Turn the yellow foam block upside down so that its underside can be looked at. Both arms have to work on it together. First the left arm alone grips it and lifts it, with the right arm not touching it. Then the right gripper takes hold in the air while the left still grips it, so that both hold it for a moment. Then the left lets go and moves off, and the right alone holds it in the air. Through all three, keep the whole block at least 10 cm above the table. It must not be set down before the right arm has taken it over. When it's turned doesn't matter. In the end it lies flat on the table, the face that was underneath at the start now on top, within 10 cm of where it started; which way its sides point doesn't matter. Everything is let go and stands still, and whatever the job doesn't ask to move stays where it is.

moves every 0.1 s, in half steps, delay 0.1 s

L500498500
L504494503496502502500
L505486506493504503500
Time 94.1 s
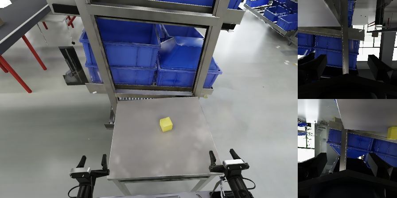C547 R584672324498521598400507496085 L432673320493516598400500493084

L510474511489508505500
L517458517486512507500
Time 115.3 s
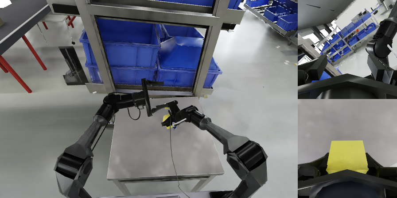C547 R526680372474588540410493458057 L516609362599497516514562423084

R481524544532492494490
R484514532528492498490
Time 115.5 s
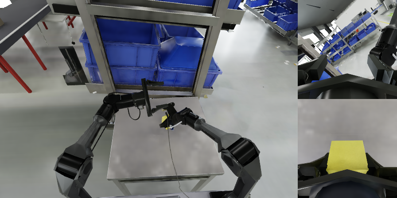C547 R525686374479588542410499457057 L516609362599497516514562423084

R485506529525490502490
R484490527524492504490
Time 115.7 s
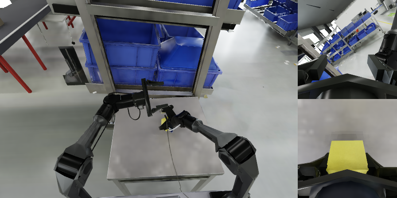C547 R525691374480588543410500457057 L516610362599497516514562423084

R484482527524490504490
R486470526524492504528
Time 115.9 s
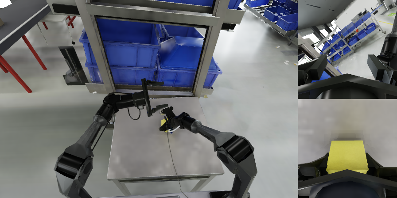C547 R525693375480588543410500457057 L516610362599497516514562423084

R486464526524492504528
R486460526524492504519
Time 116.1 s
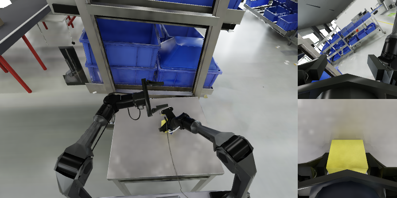C547 R525694375479588543410500457073 L516610362599498516514562423084

R487460524524492504500
R487460524523492502500
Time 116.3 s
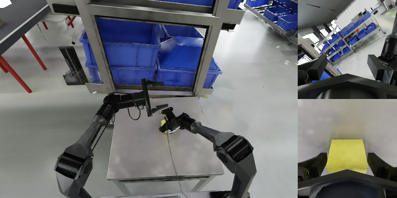C547 R525694375479588543410500457083 L516610362599498516514562423084

R487460524523492502500
R489460523521492503500
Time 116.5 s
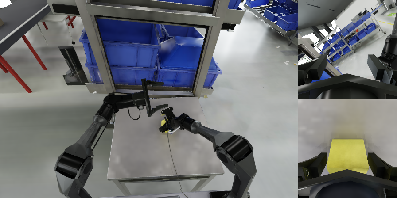C547 R525694375479587545410501456083 L516610362599498516514562423084

R495446509517494503500
R504436494510496502500
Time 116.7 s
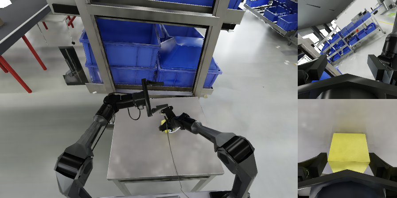C547 R524691377478585549411503455083 L516610362599498516514562423084

R510428484
R513434481501500497500
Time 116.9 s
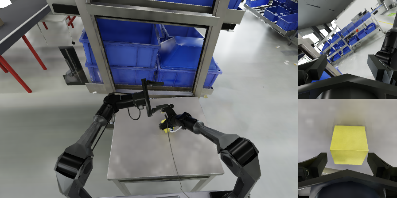C547 R525686377477583551411503454083 L516610362599498516514562423084

R509440482
R505454487
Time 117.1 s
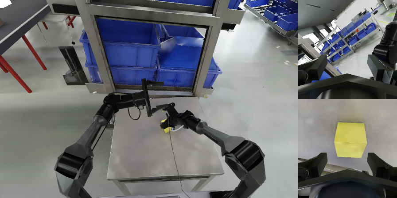C547 R526680375477583552411504454083 L516610362599498516514562423084

R505462491
R502468495
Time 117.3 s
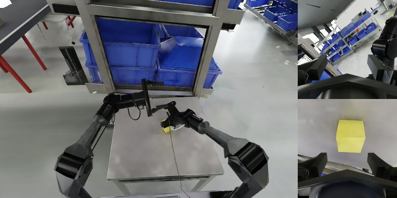C547 R527676374478583552411505455083 L516610362599498516514562423084

R500472496
R500474496
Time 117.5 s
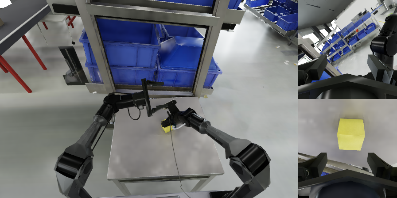C547 R527674374478583552411505454083 L516610362599498516514562423084

R500478496
R498478496
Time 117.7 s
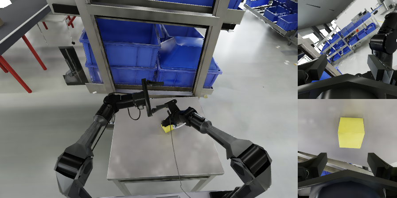C547 R527672373478583552411505454083 L516610362599498516514562423084

R498480496
R499480498498502501500
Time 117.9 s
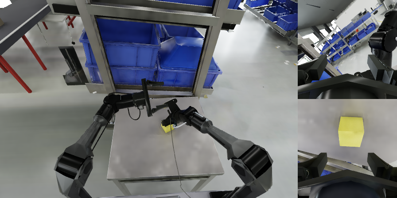C547 R527671373478583552411505454083 L516610362599498516514562423084

R497486499
R497492499
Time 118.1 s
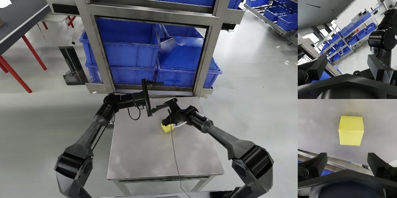C547 R527670373478583552411505455083 L516610362599498516514562423084

R498496501
R498496501
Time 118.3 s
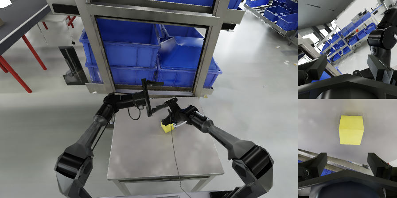C547 R527669373478583552411505455083 L516610362599498516514562423084

hold
R498498501
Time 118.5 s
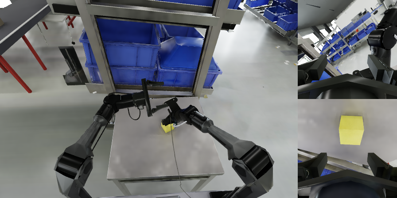C547 R527669373478583552411505455083 L516610362599498516514562423084

R498498501
hold
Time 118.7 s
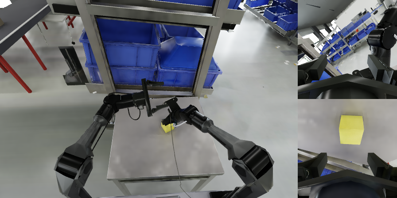C547 R527669373478583552411505455083 L516610362599498516514562423084

hold
hold
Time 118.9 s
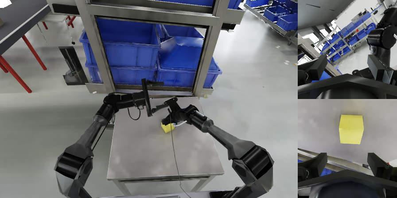C547 R527668373478583552411505455083 L516610362599498516514562423084

hold
hold
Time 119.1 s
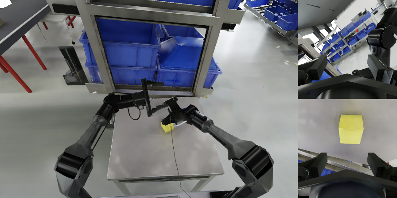C547 R527668373478583552411504455083 L516610362599498516514562423084

hold
hold
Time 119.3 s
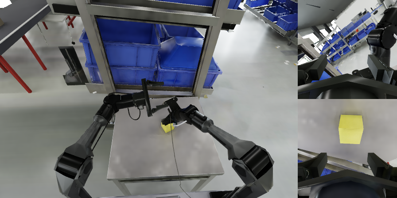C547 R527668373478583552411504455083 L516610362599498516514562423084

hold
hold
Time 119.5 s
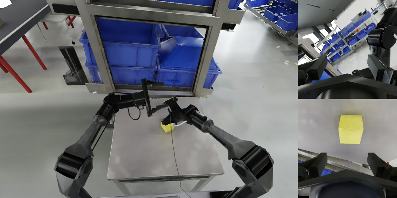C547 R527668373478583552411504455083 L516610362599498516514562423084

hold
hold
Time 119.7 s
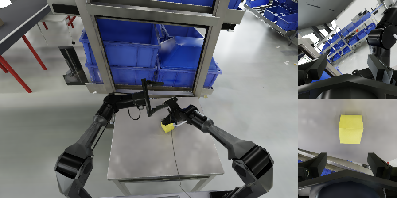C547 R527668373478583552411504455083 L516610362599498516514562423084

hold
hold
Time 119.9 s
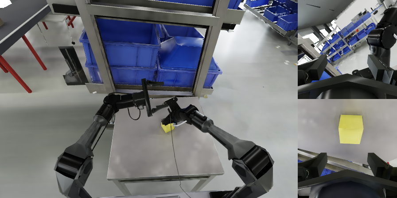C547 R527668373478583552411504455083 L516610362599498516514562423084

hold
hold
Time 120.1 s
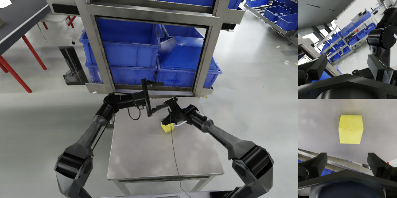C547 R527668373478583552411504455083 L516610362599498516514562423084

done
